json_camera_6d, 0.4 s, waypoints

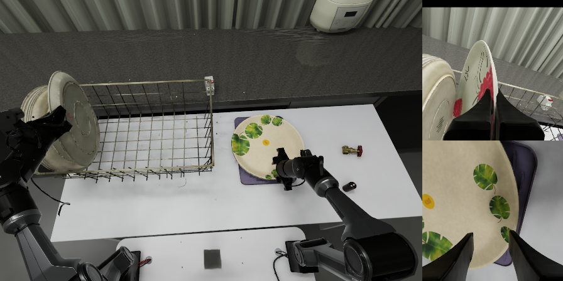R 245 109 825, -9 17 98, 14 98 -16, 40. L -402 -75 581, 4 -75 66, 95 -18 -26, 3. Camera 865, 0 -47 -88
{"right": {"position": [0.245, 0.109, 0.825], "rotation": [0.986, -0.125, 0.111, 0.141, 0.977, -0.157], "gripper": 0.040}, "left": {"position": [-0.402, -0.075, 0.581], "rotation": [-0.311, -0.634, -0.708, 0.950, -0.177, -0.258], "gripper": 0.003}}

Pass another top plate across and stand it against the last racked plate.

{"right": {"position": [0.260, 0.133, 0.843], "rotation": [0.987, -0.151, 0.061, 0.162, 0.954, -0.251], "gripper": 0.041}, "left": {"position": [-0.403, -0.071, 0.599], "rotation": [-0.420, -0.640, -0.644, 0.901, -0.210, -0.379], "gripper": 0.000}}
